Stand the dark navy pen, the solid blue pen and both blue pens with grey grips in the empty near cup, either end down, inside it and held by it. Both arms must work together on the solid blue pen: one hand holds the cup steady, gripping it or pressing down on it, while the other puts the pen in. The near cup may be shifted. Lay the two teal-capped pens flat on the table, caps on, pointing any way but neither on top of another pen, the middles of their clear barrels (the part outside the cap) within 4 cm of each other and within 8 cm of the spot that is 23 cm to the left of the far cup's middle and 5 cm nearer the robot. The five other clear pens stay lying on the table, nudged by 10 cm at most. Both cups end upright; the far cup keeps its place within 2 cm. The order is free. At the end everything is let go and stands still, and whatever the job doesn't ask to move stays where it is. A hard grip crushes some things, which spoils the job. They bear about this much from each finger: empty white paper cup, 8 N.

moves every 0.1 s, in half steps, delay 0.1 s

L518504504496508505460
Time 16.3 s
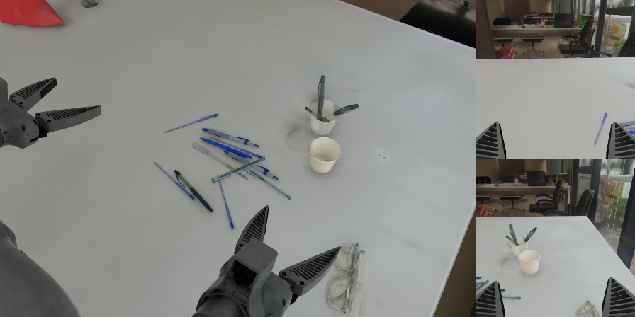C553 R527658334554537575582497443119e416608214 L421658409557536574579500439119e325607277

L536510509493516507460
L559506514490522510460
L572506518489526513460
L577500522491528511460
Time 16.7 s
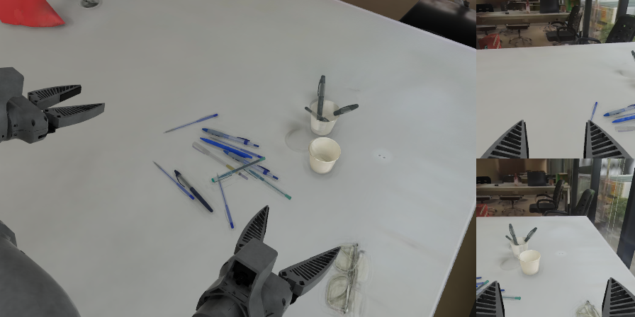C553 R527658334554537575582497443119e416608214 L426662410561543566574501432066e324616285

L576500524491530511473
L575500520490528514489
L574502518492524516500
L574506511492520516500
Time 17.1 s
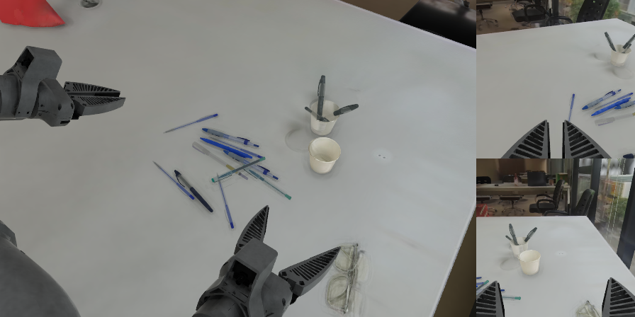C553 R527658334554537575582497443119e416608214 L442665413568557547557500418015e328639320

L567510511492516516500
L538510512493508515500e473436669
L545516508491508519500e498432688
L557520504490510524500e535434701
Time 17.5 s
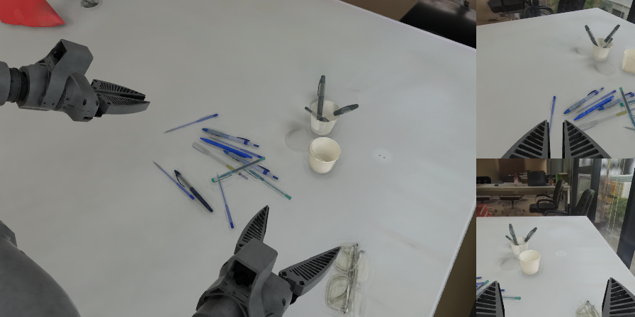C553 R527658334554537575582497443119e416608214 L454667411569561538549498413015e330638346

L566524500487510526500e563434703
L568526503489506530500e581424700
L566524507491504529500e577378703
L559520514495500528500e573328696
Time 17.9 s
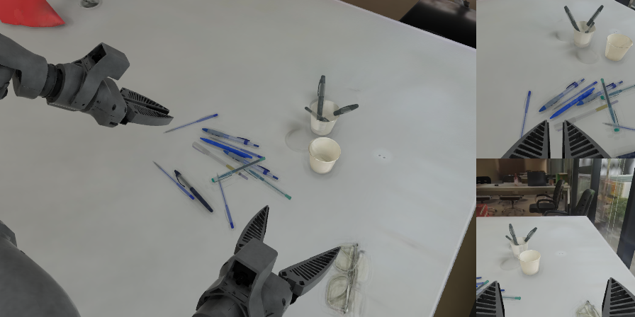C553 R527658334554537575582497443119e416608214 L465671406566570527543495410015e336632369

L549512531500492524500e581304670
L552504529499492520500e603302642
L558504527498490518500e630304621
L565504525499488520500e658304601
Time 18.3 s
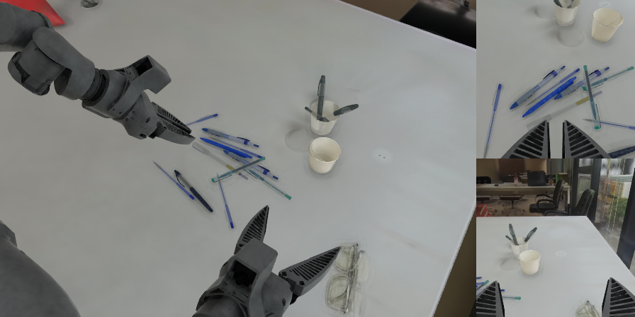C553 R527658334554537575582497443119e416608214 L476679398556581519539495408015e350607399

L572504525499488520500e676316579
L578504523501488522500e687334553
L585502523503490522500e688360526
L587492519504494517500e663398502
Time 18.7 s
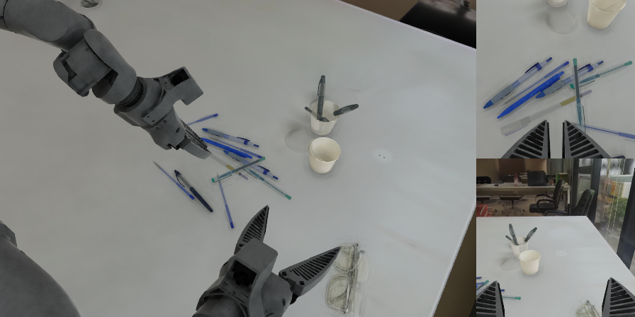C553 R527658334554537575582497443119e416608214 L485686393542590514543494410015e376585411

L571474514505498504500
L542496490499500506500
L530514484496500508500
L528514485497500507500e562468483
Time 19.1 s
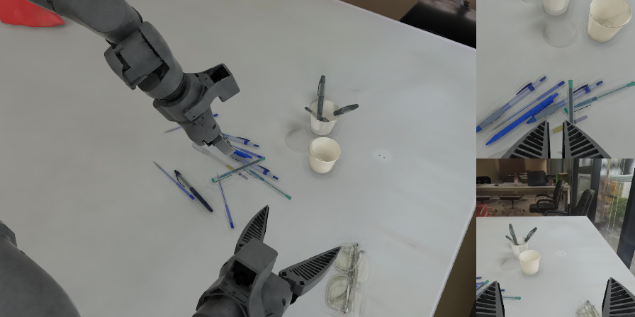C553 R527658334554537575582497443119e416608214 L497685394536592515545497411015e397573411

L522512487497500507500e555458481
L528496498
L519502499
L508510494e527474486
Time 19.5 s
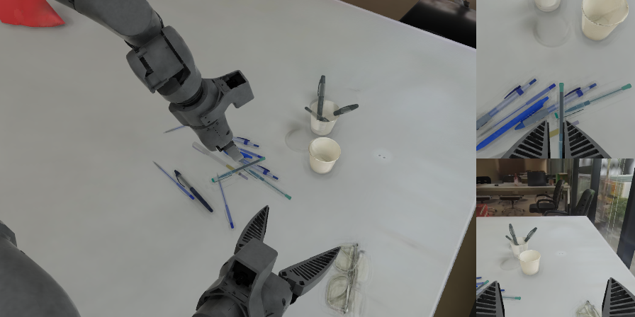C553 R527658334554537575582497443119e416608214 L501687392532594514545498411015e406568408

L507512495498500501500e530466484
L517498503
L511502502500500500500
L506510498e526478484
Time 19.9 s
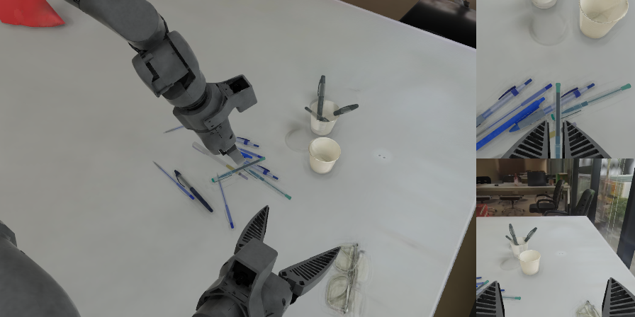C553 R527658334554537575582497443119e416608214 L502689391532594514545498411015e410564406

L502510496e529470482
L511492502
L508492501
hold
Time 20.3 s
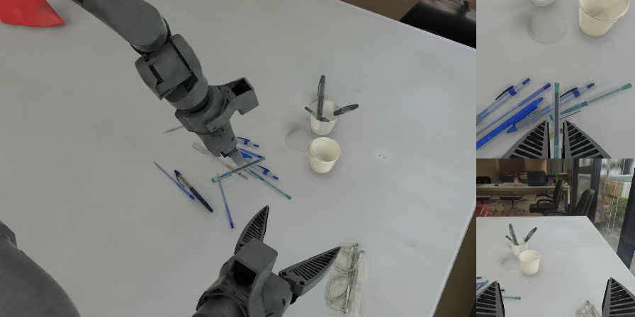C553 R527658334554537575582497443119e416608214 L503691391531594514545498411015e413561404

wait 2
L502512499498500501500
L500522500
L496528498
L498530497e521498488
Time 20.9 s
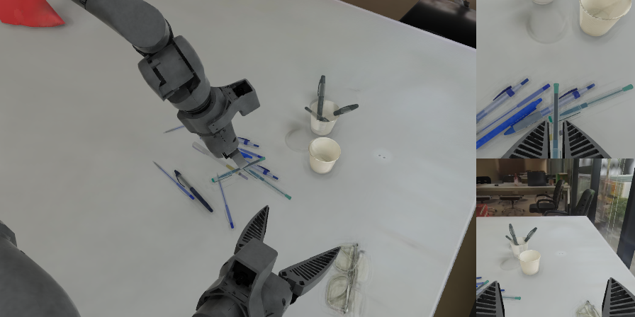C553 R527658334554537575582497443119e416608214 L503693391531594513546497411015e415562403

L500524500e522490487
L508510501
L504506502
L500508500
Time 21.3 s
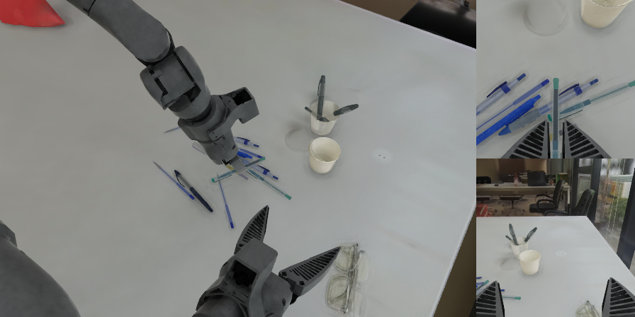C553 R527658334554537575582497443119e416608214 L503697391531594513545497411015e417561402

L500506500501502502495e510494493
L500504500501502502495e508492494
L497502500500502500495
L497502500500500500495
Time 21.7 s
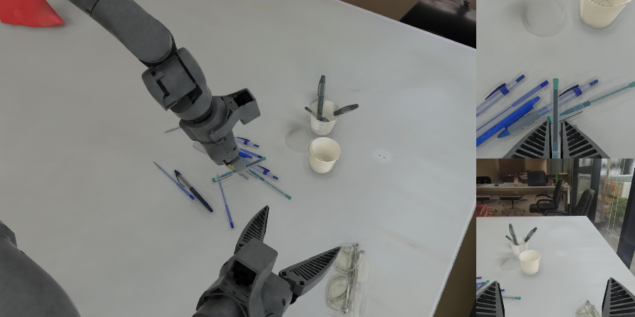C553 R527658334554537575582497443119e416608214 L503697391531594513545498411011e419561401

L496502498500500500495
L494504499501500502495
L497502500501500502495
L496502501500500500495
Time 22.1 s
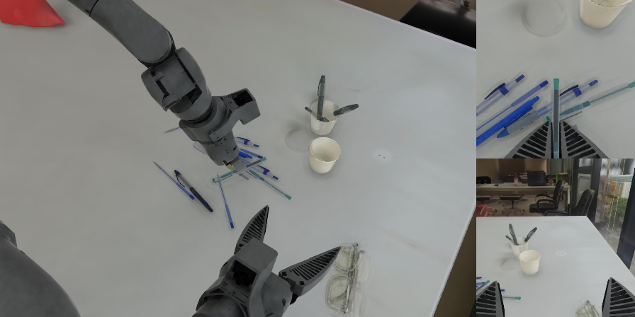C553 R527658334554537575582497443119e416608214 L503698391531594513545498411007e418561401

L496490501500500500507
L497478500
L500452500
L504428502
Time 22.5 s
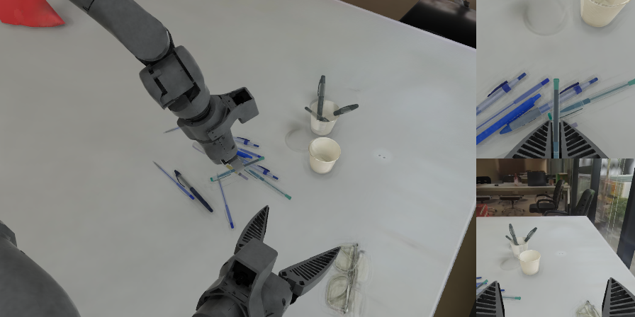C553 R527658334554537575582497443119e416608214 L502695390530594513545498411007e418559401

L503450505e493458493
L503480505e500476493
L504494499
L505496497
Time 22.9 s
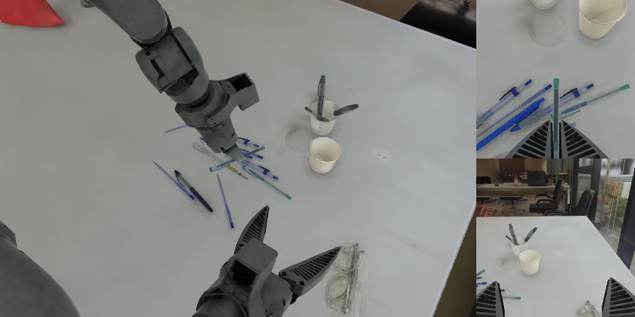C553 R527658334554537575582497443119e416608214 L502688391530594513545498411007e416553400

L503496498
L503496498
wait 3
L497500517500510500500
L495500535500518500500
L490500566500526500500
L490500576502530499500
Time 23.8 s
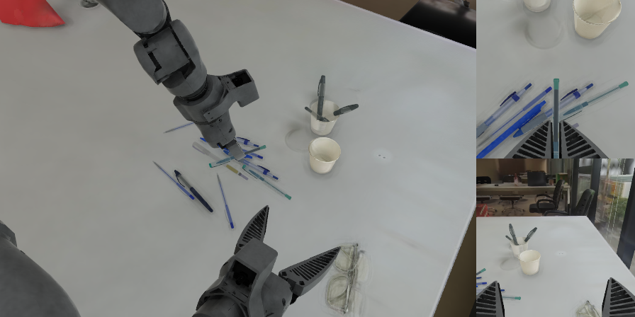C553 R527658334554537575582497443119e416608214 L503688394532594509536497407007e414552401

L485500582503530500500
L487502578500530500500
L485502579500530500500e479510512
L483504580502530499500e482514513
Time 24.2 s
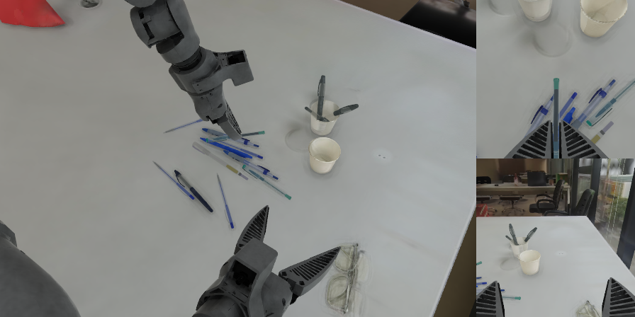C553 R527658334554537575582497443119e416608214 L501688406535594502516496401007e411551403

L483510576500530500500
L482512574501530502500
L486512574503530500500
L490512573502530499500
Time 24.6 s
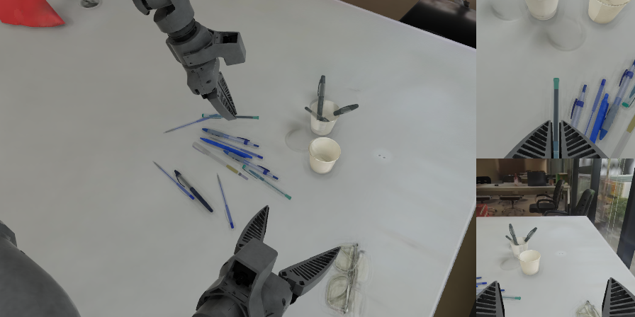C553 R527658334554537575582497443119e416608214 L498689423534594493489497401007e409554404

L490512573499530498500
L491514570499530498500
L494512543502518499500
L495514535503514500500e513538501
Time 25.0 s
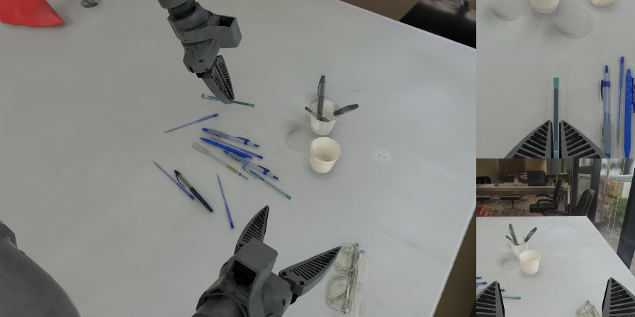C553 R527658334554537575582497443119e416608214 L497690436534593486469497405007e414560404

L492516537501518502500
L489520540500516500500
L493516525500510500500
L495522513
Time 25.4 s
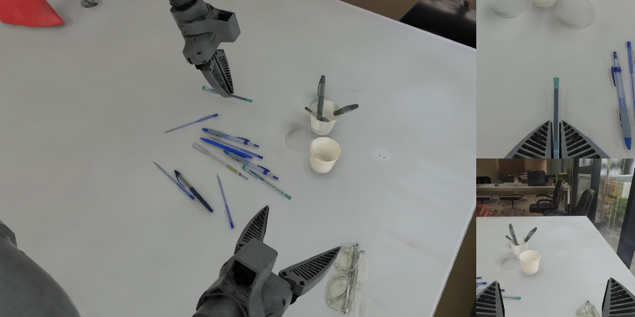C553 R527658334554537575582497443119e416608214 L496692443532593482459497409007e417568403

L496526508
L495526506501502502500
L495520506
L496518505
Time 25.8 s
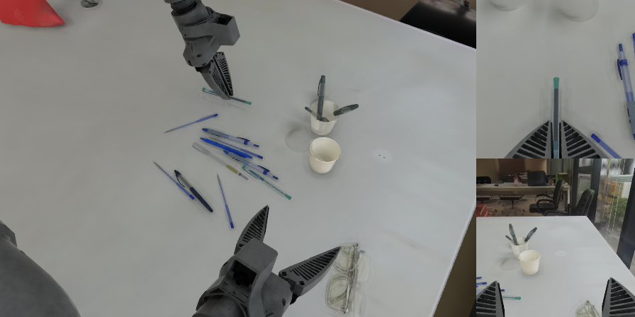C553 R527658334554537575582497443119e416608214 L496695444532593482458497409007e419572402

L496516505500502500500
L495514503
L497514502
L500514503
